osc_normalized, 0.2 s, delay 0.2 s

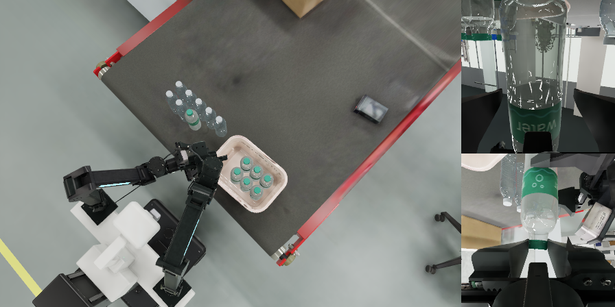R 463 36 369, 42 70 -57, -85 53 2, 28. L 456 44 262, 91 -41 -8, 41 91 -1, 83. Camera 345 -237 1488, 16 16 -97, 71 -71 0

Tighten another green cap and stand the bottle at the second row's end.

[0.000, -0.002, -0.005, 0.003, -0.001, -0.005, 1.00, 0.000, 0.000, 0.000, 0.000, 0.000, 0.000, -1.00]
